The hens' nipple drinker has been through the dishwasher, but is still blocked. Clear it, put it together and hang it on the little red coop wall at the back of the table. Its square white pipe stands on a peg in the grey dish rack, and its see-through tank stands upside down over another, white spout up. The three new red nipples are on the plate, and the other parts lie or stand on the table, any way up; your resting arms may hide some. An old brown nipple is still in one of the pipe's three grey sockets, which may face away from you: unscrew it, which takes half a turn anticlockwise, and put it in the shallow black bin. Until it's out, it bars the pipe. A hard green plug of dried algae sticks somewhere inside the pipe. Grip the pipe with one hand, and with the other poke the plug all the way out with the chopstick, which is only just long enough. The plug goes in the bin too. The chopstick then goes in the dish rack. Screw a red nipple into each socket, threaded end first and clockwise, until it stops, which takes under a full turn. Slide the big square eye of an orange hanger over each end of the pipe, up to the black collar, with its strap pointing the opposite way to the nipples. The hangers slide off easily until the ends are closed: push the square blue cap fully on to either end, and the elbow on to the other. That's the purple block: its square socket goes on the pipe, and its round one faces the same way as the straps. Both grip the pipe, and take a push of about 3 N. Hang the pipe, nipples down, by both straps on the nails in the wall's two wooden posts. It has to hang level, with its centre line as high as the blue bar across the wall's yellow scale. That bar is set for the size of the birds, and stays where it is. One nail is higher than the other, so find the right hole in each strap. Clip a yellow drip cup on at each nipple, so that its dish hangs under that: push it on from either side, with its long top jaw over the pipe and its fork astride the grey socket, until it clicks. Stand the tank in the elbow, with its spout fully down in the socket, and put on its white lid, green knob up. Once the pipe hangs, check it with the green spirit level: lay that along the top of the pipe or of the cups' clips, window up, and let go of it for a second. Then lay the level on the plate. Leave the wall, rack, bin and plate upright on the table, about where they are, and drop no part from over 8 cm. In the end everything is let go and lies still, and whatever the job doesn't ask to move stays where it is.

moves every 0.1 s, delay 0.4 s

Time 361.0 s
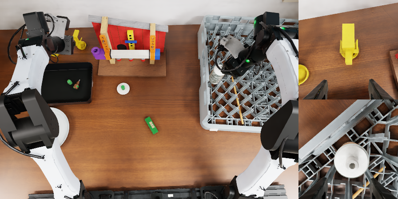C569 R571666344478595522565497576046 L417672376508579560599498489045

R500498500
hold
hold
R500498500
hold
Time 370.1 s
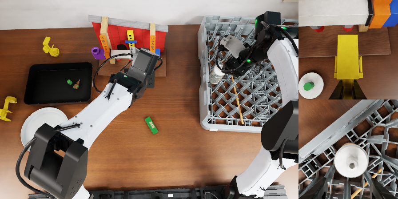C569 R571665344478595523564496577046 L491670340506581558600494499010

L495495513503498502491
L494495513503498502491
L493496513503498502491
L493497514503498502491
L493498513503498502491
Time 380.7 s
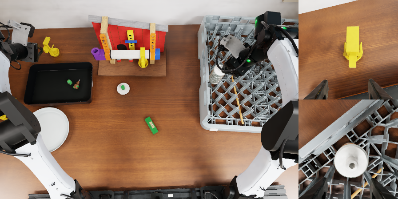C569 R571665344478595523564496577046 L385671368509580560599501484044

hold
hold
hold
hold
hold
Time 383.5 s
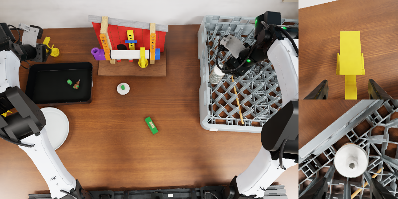C569 R571665344478595523564496577046 L388683375514579559598496481044

hold
hold
hold
hold
L499499500500500500460
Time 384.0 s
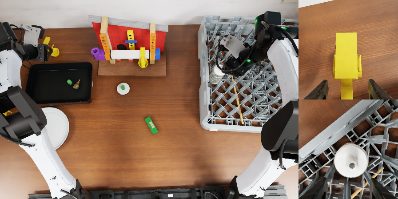C569 R571665344478595523564496577046 L388683375514580559598496482044

L499499500500501500460
L500500500500501500480
L501500499500501500491
L501500498500500500491
L501500498499500500491
L504490496
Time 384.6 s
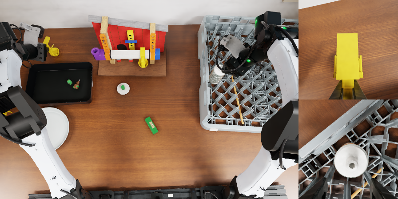C569 R571665344478595523564496577046 L388683376514579559598497482010

L506478495
L514469489
L522459485502499501491
L521460487503499501491
L525456487505498502491
L528460484505497502491
L533464478503497501491
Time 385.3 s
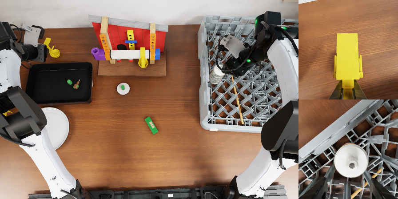C569 R571665344478595523564496577046 L391683372515582556598494482010

L535464477503497501491
L534464477503496501491
L533465476503495501491
L523470483503496501491
L523472482503496501491
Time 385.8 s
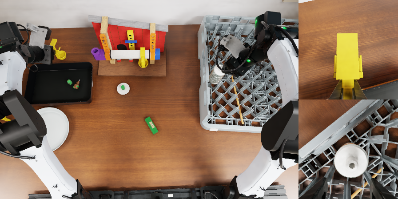C569 R571665344478595523564496577046 L403674366515581557598494483010

L525473479503495502491
L532472474503495501491
L524472482504496501491
L523472482504496501491
L525476479503495501491
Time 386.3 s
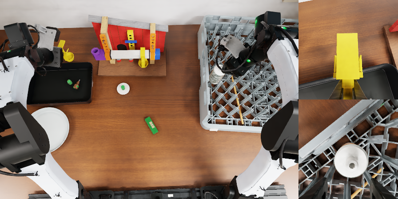C569 R571665344478595523564496577046 L415668358513581557599494486010

L532477475502495501491
L524477482503496501491
L524481484503495501491
L528488482502495501491
L534492480502494501491
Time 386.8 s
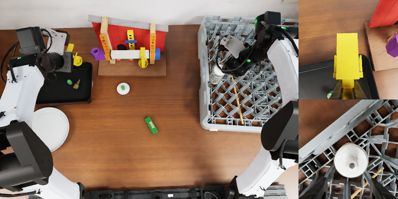C569 R571665344478595523564496577046 L428662350512581557599495487010

L537493484503494500491
L535495487503493500491
L535500488502492500491
L522499490502493501491
L521499491503493501491
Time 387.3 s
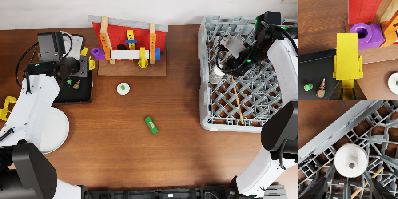C569 R571665344478595523564496577046 L442659345511581558599495488010

L524499492504492501491
L531502490503492501491
L524500491503494500491
L522501493503493500491
L524504494502492500491
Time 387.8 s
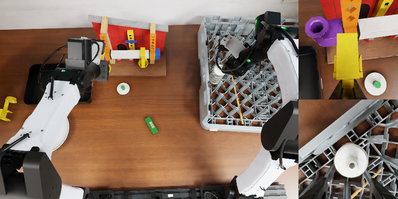C569 R571665344478595523564496577046 L456663343509581558600495492010

L530507493502492500491
L529512499501493500491
L521515505500493501491
L513512509501493501491
L507502515503494501491
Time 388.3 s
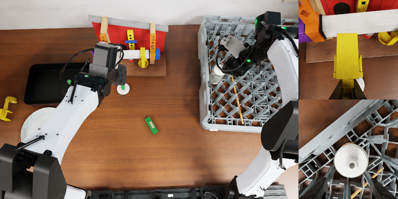C569 R571665344478595523564496577046 L471664340508580560600495494010

L502494519505495500491
L499493519505495500491
L498495516504496500491
L497496514503497501491
L497495514503497501491
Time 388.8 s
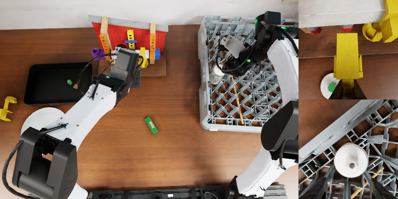C569 R571665344478595523564496577046 L479672342505582558600495498010

L498495513503497500491
L497496513503497500491
L496496511503498501491
L495495509503498500491
L495493508504498500491
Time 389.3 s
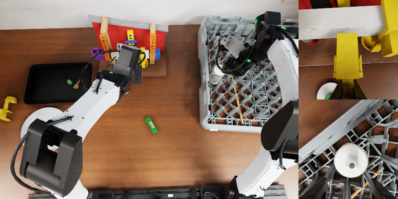C569 R571665344478595523564496577046 L480673346505581558600495498010

L495492508504497500491
L494493506503497500491
L494494506502497501491
L494494506502498501491
L495495504
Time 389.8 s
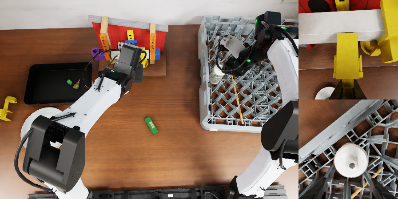C569 R571665344478595523564496577046 L480673347505581559600495498010

L497499501
hold
hold
hold
hold
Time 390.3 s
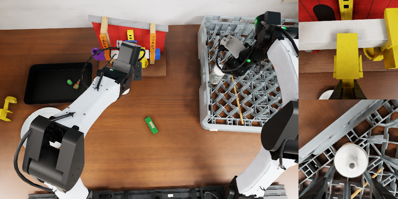C569 R571665344478595523564496577046 L479672349503580560600496500010

L501502501
L500505503501500499491
L500506502
L499510501
L499513500
L499513500
L499512500
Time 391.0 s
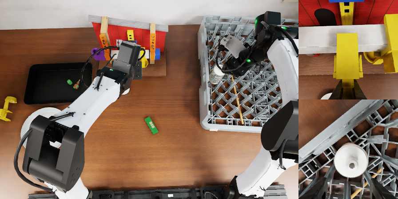C569 R571665344478595523564496577046 L479671350504578562600495501010

L499509501
L499507504
L499508506
L500508507
L500507506
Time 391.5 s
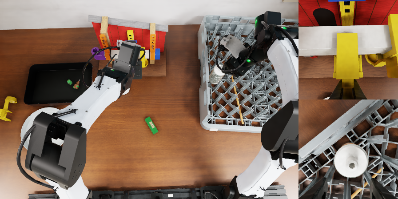C569 R571665344478595523564496577046 L479673351503578562600495501010

L500506505
L500505506497501500491
L500505505497501500491
L500504505496501500491
L500503505496502500491
